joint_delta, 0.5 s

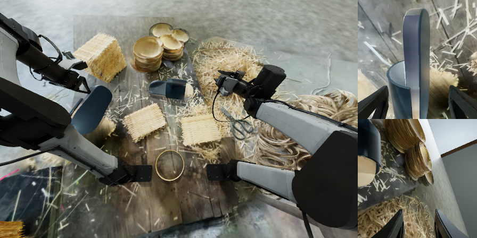R joints -11 85 41 25 -47 -78, 409 -181 264, 77 60 -23, 44 -23 87, 34. L joints 31 121 122 -88 1 48, 358 440 243, 6 1 -100, -30 -95 -3, 68. Camera 57 7 631, 36 -1 -93, -1 -100 1

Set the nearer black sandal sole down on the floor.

R489456495481517501501 L479522527494465470500
